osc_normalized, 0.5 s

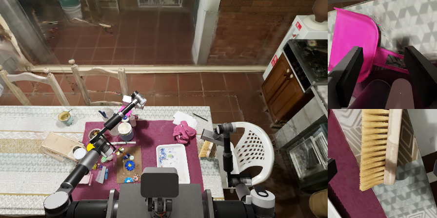R 458 -328 150, 18 -7 -98, -36 -93 0, 82. L 755 224 131, 31 18 -93, -15 -96 -24, 33. Camera -85 -9 1349, 56 0 -83, 0 -100 0

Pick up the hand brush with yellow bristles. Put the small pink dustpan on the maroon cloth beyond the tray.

[0.023, 0.018, 0.000, -0.004, -0.006, -0.018, -0.98, 0.029, 0.053, -0.097, 0.000, 0.000, 0.000, 0.19]
